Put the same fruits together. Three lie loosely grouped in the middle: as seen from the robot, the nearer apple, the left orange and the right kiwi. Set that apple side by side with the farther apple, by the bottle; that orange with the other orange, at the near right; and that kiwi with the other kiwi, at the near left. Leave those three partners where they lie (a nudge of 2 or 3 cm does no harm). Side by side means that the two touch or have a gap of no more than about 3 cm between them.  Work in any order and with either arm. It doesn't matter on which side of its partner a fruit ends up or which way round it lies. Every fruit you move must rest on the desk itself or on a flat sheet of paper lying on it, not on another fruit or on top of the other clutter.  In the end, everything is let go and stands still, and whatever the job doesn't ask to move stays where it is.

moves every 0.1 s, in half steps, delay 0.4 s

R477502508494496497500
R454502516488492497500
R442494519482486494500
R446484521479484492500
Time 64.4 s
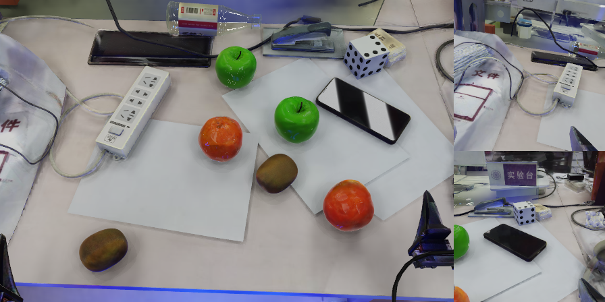C558 R576610303500512599600500500084 L423606287496513599599490505084

R444490523475482492500
R440500521471480491500
R440506519469478491500
R440506517469478491500
R438508516469478491500
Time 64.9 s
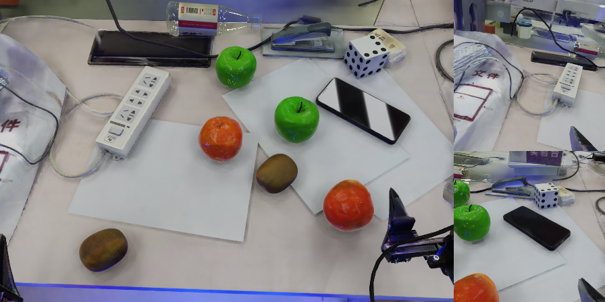C558 R565612307491529595599495511084 L423606287496513599599490505084

R436512516467478491500
R438514514467476491500
R438514514467476491500
R461508506478484494500
R465508505482486496500
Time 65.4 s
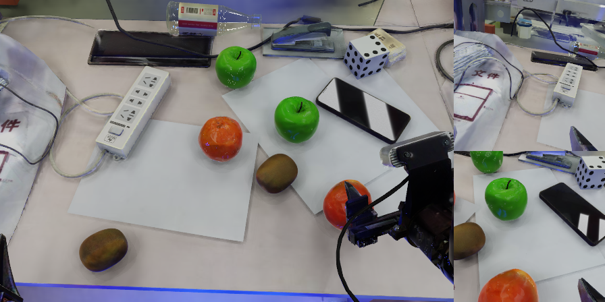C558 R551614311479554581595492530084 L423606287496513599599490505084

R465510507480486494500
R459508508480484494500
R476504502486490497500
R480504500492494499500
R480504502494494499500
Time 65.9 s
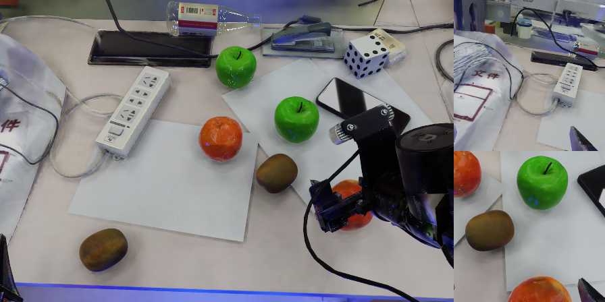C558 R540617315473571565590495544084 L423606287496513599599490505084

R478502504494494499500
R482500504
R482500502496496500500
R482500502
R482500502496496500500
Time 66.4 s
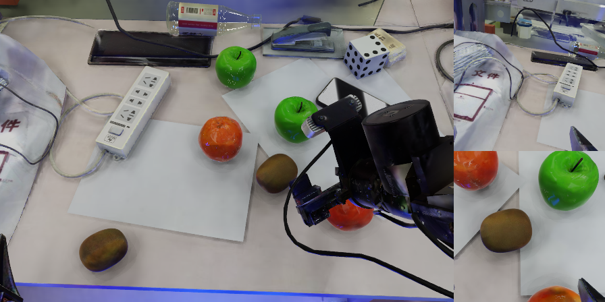C558 R535619316471577556587497550084 L423606287496513599599490505084

R488500503
R494498501
R496496500
R496496498
R496496498
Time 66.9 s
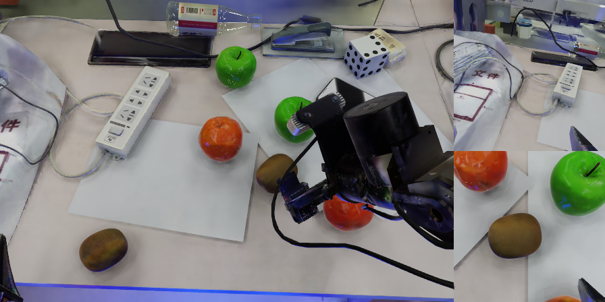C558 R531620317470579553585497552084 L423606287496513599599490505084

R496496500
R496496500
hold
hold
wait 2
R491518509494498497500
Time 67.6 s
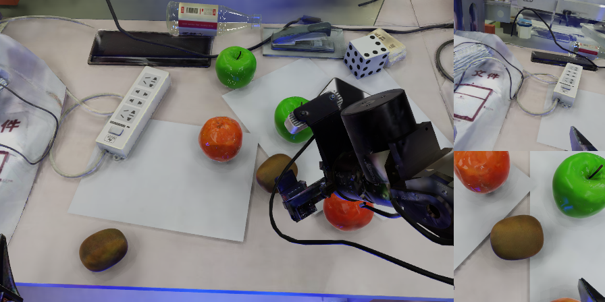C558 R531620317470579553585498553084 L423606287496513599599490505084

R484536519491494493500
R480554524485488489500
R477560530483486486500
R484544521487488491500
R488544517491492493500
R484550521492494495500
R486552523496496496500
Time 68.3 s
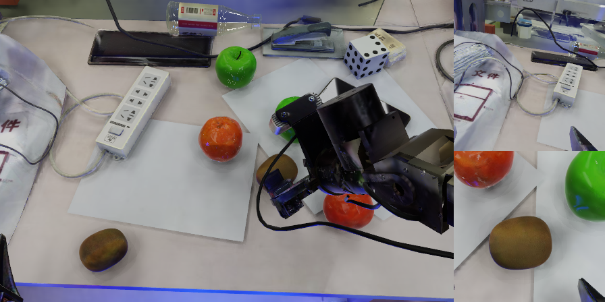C558 R527627321471585545583498556084 L423606287496513599599490505084

R488542521
R490526519
R490522517
R495510512
R497502506
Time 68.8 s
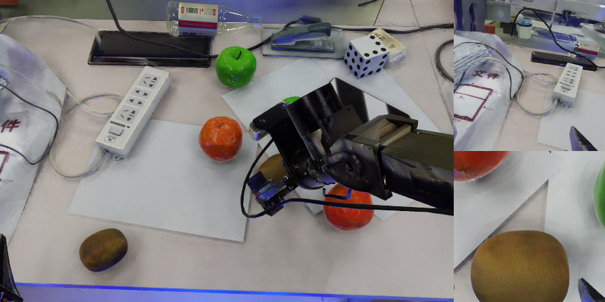C558 R524640325474590536580499560084 L423606287496513599599490505084

R500498504502500500463
R500498502502500500463
R500500502502500500476
R500500502502498500480
R502500502502498500480
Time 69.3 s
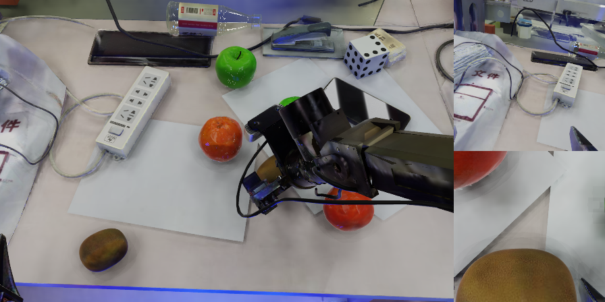C558 R522643327474589536580499560077 L423606287496513599599490505084

R502502500500500500481
R498474496
R495448493500498500490
R470426477500490500490
R449420461500484500490
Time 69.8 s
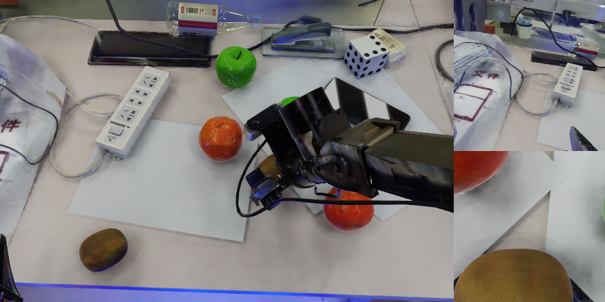C558 R522643327473589537579498561067 L423606287496513599599490505084

R433430444498478498490
R429436439498478498490
R427440439496478498490
R427438439496478498490
R427440439498478498490
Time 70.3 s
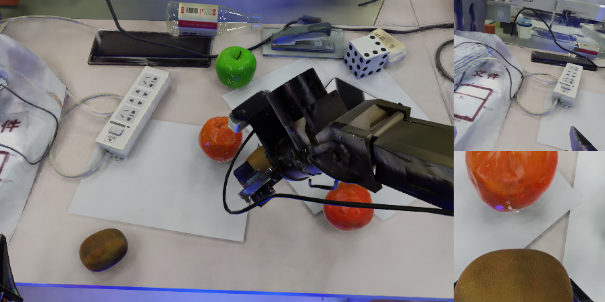C558 R515630323470588536574498567067 L423606287496513599599490505084

R427444437498478498490
R437452444498484496490
R444456453498488496490
R472478473498496496490
R495496489
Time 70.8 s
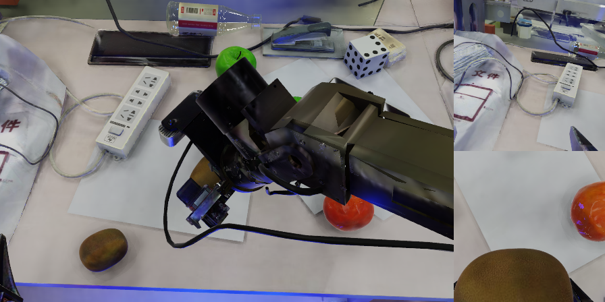C558 R495614309463588529559498581067 L423606287496513599599490505084

R506504501
R504502502
hold
hold
hold
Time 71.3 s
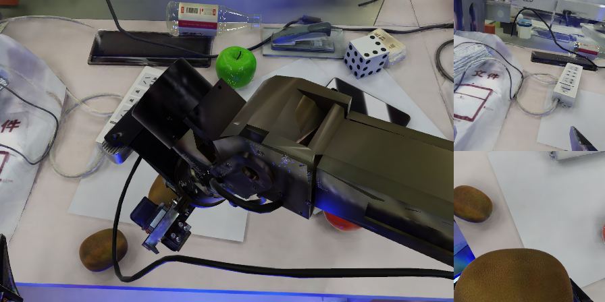C558 R486607302462589526553498585067 L423606287496513599599490505084

hold
R486526499
R474554496
R476548496
R472546493
R466550497
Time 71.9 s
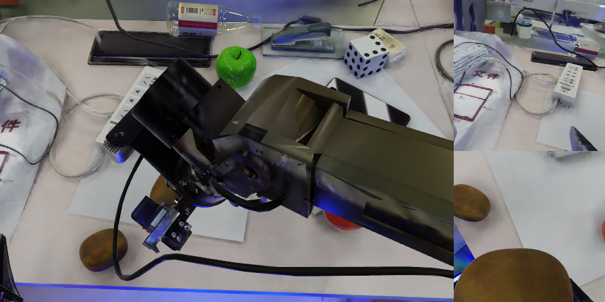C558 R486608302462589526554498584067 L423606287496513599599490505084

R461568492
R472548493
R474546498
R474552498
R476562494
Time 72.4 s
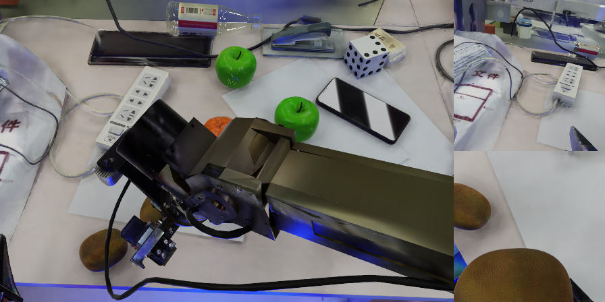C558 R480621301463589526554498584067 L423606287496513599599490505084

R480550494
R484524499
R490520499
R494524499
R496528498
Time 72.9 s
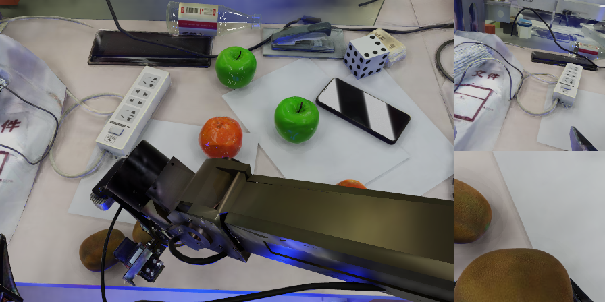C558 R475634300464590525554498584067 L423606287496513599599490505084

R496524498
R496518498
R496516498
R496516498
R496516498
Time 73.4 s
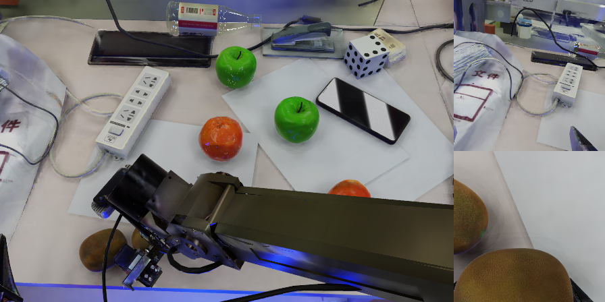C558 R474640300463589526554498584067 L423606287496513599599490505084

R496512498
R498504496500498502518
R498500496500498502518
R500500496500498500514
hold
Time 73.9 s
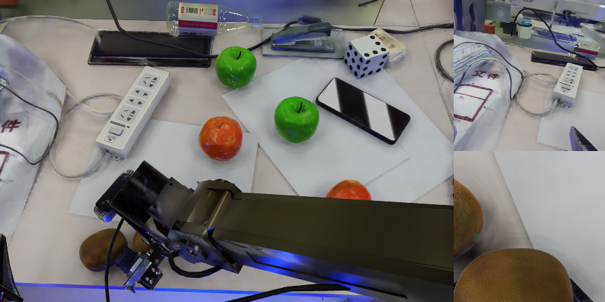C558 R473643300463589526554498584067 L423606287496513599599490505084

hold
hold
hold
hold
R505476494
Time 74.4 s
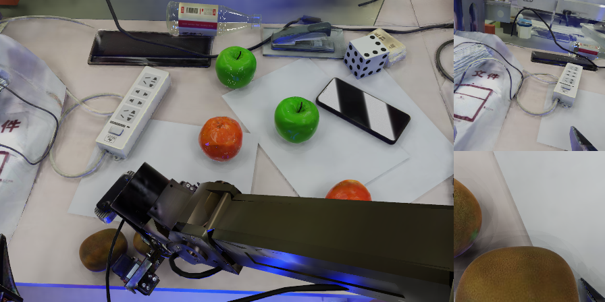C558 R474644300463589526554498584083 L423606287496513599599490505084

R511454491
R523424490500502502500
R533408491500504502500
R555416511502514502500
R575434533504524502500
R582470548504526502500
R574494551504524500500
R560504548504520502500
